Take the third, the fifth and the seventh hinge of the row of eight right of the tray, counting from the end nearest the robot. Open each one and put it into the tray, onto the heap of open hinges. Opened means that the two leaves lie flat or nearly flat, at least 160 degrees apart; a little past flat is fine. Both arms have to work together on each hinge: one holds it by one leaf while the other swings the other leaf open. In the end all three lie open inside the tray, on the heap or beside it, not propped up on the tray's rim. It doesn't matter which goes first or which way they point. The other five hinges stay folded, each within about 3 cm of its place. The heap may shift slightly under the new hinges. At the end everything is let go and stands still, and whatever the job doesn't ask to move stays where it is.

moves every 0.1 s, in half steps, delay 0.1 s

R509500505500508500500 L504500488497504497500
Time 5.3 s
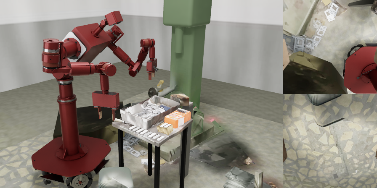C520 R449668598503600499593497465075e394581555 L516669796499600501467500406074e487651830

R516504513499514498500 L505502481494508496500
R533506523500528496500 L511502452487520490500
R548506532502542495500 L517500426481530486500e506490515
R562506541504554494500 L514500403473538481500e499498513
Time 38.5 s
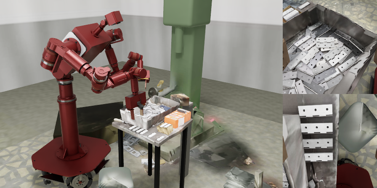C520 R490692650508599494433501425074e438621601 L493667726500556417400500500074e452668828

R498594494
R498574501
R498548501
R498530501
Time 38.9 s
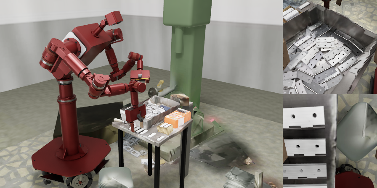C520 R489711648508599494433501426074e434629602 L493667726500556417400500500074e452668828

R500514500
hold
hold
hold
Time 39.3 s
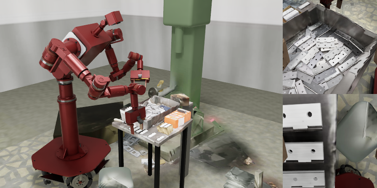C520 R489714648508599494433501426074e433630603 L493667726500556417400500500074e452668828

R501502502500498500500
R501504502500496500500
R500508500
R501510502498496501500
R501508502
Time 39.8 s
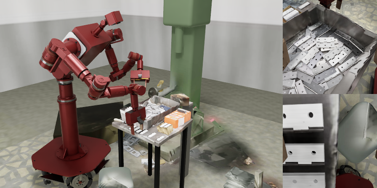C520 R490715648508599493435500424074e433631603 L493667726500556417400500500074e452668828

R501506502
R496504495
R492504492
R488504486
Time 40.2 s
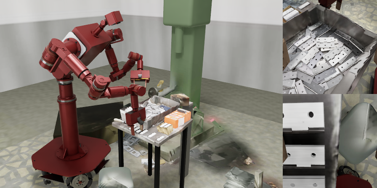C520 R490716648508599493436500424074e433631603 L493667726500556417400500500074e452668828

R483504479
R479502474
R479502474
R483502479
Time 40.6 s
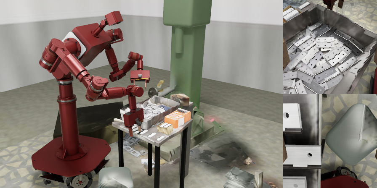C520 R486716644509599493436501423074e430631599 L493667726500556417400500500074e452668828

R488502486
R492502492
hold
hold
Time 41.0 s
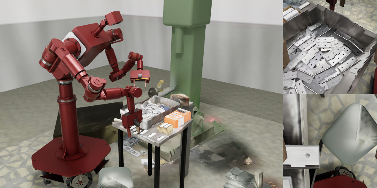C520 R484716641509599493436501423074e428631596 L493667726500556417400500500074e452668828

hold
R497500497
R496500495
R495502493
R495502493
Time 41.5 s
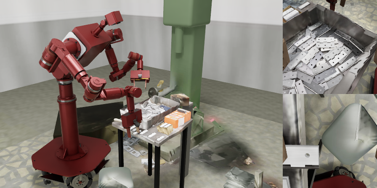C520 R484716641509599493436501423074e428631595 L493667726500556417400500500074e452668828

R497498497
R497496499
R498490501
R501484502
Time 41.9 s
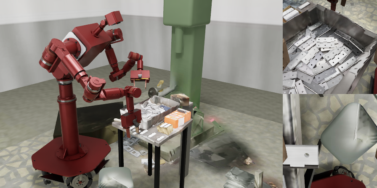C520 R483716640508599493436500423074e428631595 L493667726500556417400500500074e452668828

R511488517
R521492535
R526496543
R527500545
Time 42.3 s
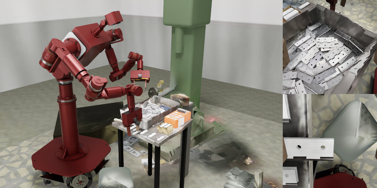C520 R485714644507599493436499423074e430631598 L493667726500556417400500500074e452668828

R517504530
R508506514
R504508505
R500506500
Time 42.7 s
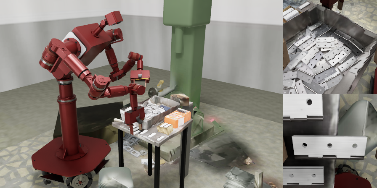C520 R488715649508599493436499424074e433631604 L493667726500556417400500500074e452668828

hold
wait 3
R502502499502502499500
R502504499
R501506502
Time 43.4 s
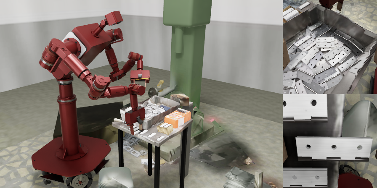C520 R488715650508599493436500424074e433631604 L493667726500556417400500500074e452668828

R502506499500502500500
hold
hold
hold
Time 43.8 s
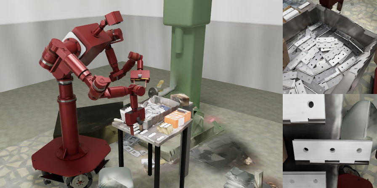C520 R489716649508599493435500424074e433632604 L493667726500556417400500500074e452668828

hold
R500500500500502500476
R500500500500502500476
R500500500500500500488
R500500500500500500488
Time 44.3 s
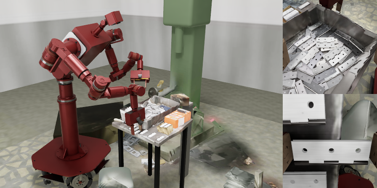C520 R489716649508599493435500424063e433632604 L493667726500556417400500500074e452668828

R500500500500500500488
R500486500
R500472500
R500440500
R502408499
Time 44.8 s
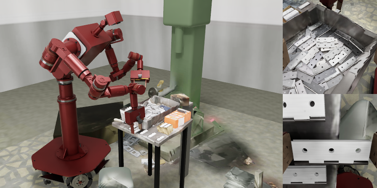C520 R488712649508599493434500424063e434630603 L493667726500556417400500500074e452668828

R502388504503502501490
R501376508505504502490
R505392548524522510490
R508412583540538518490 Le491504489
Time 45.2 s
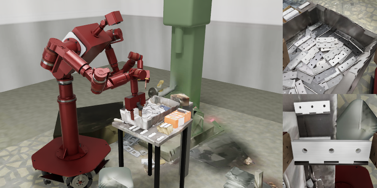C520 R489688652505600498430502428063e438621601 L493667726500556417400500500074e452668828

R508448603549544523490 Le491504489
R509480615553548524490
R508494618554550525490 L500510489504498498500
R509496617554550525490 L500516478506498500500
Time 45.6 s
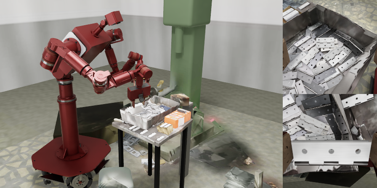C520 R491678675495594535409510460063e439625607 L494667726501557417400501500074e451668825

R507498605550544521490 L501532454509500501500
R506500593544538518490 L502548432511500500500
R504500563529526514490 L502542430508500499500
R501498539516516508490 L499536435506502500500
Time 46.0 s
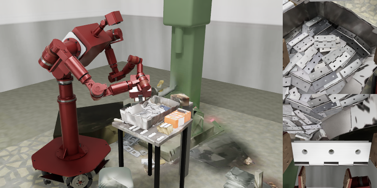C520 R493678696498575566400503493063e434637614 L494676716501562422400501499074e452668818

R501498517508508503490 L501524454
L500510470
L500504485
hold
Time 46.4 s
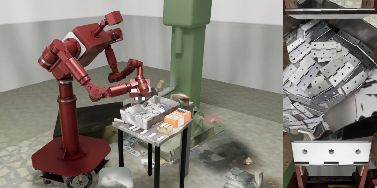C520 R494678699500572570400501499063e432640615 L494680707500564423400500500074e453668811

hold
hold
L500500496
L501502491
L499504483
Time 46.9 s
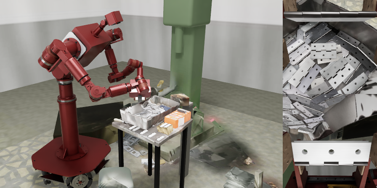C520 R494678699500572570400501499063e432640615 L494680706500564423400500500074e453668810

L500506474
L502506473
L500506474e517494493
L501504480e519494499
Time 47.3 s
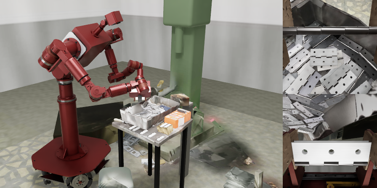C520 R494678699500572570400501499063e432640615 L494682700500564423400500500074e454667807

L501502487
L500500494500500500476
L499500498500500500476
L499500498500500500488
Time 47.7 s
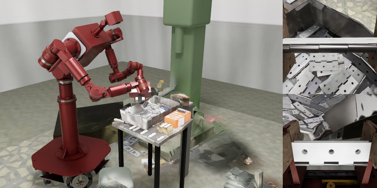C520 R494678699500572570400501500063e432640615 L494682698500564423400500500063e456667807

L500500500500500500488
L500498500500500500488
L500498504
L499498509
L500498515
L499498520e509500522
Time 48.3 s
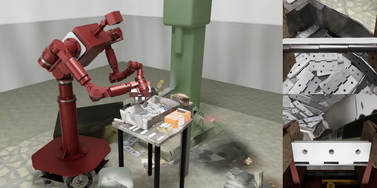C520 R493677700500571570400501499063e432640615 L494682699501564423400500500063e456667807

L500498522e508500525
L501498523
L501494523502500499504
R500504496 L500490522
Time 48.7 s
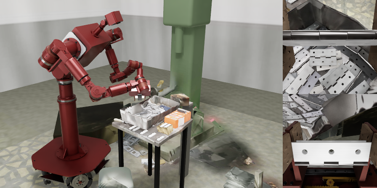C520 R493675701500570572400501499063e432640616 L493681703500564423400500500063e457667811

R500504496 L501484517500500500490
L501480513
L500478506500500500504
L501476502
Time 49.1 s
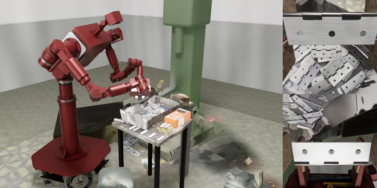C520 R493675701500570571400501499063e432640616 L494678707500565424400500500063e457667813

L500476494499500498490
L500478489
L502480484498500501504
L502484480
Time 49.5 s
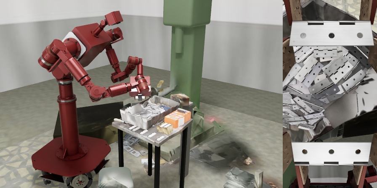C520 R494676700501570571400501500063e432640615 L494675707501566425400501500063e459666811

L501488480498500501490
L501492480
L500490485500500500504
L500490489
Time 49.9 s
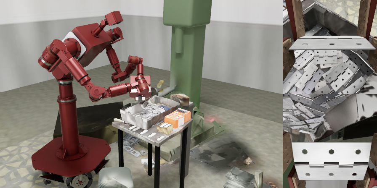C520 R494677699501572570400501500063e432640615 L494673703501566425400501500063e461665808

L500492494498500501490
L501496497
L501496497500500500504
L499496498
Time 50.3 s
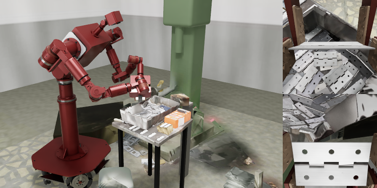C520 R494677699501572570400501500063e432640615 L494672702500566425400500500063e462665807

hold
hold
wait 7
L502496499497500499514
L499496498497500499511
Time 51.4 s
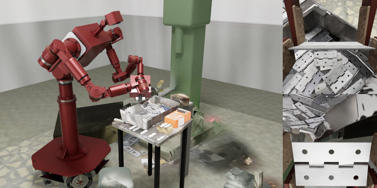C520 R494677699501571570400501500063e432640615 L494672702501565424400500500066e462665807

L499500498
hold
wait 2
R503506501494500500490 L499496513
R506512500486500502490 L499494524
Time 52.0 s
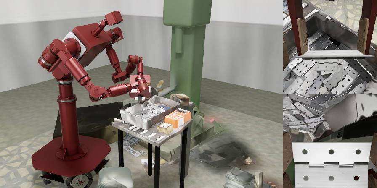C520 R493678699500572570400501499063e432639616 L494670701501564423400501500074e462665807

R513524499470500500490 L497490551
R517534499458500498490 L497484577
R522548502445500499490 L497484581
R526564500435500499490 L499484581501498502500
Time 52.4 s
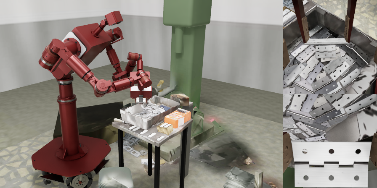C520 R496685699500587549400500500063e438633623 L494667714501564423400501500073e461666815

R524576501441498498490 L499488556
R520584502452500498490 L499494535
R510570502472500501490 L498498516
R502550506491498499490 L499500503
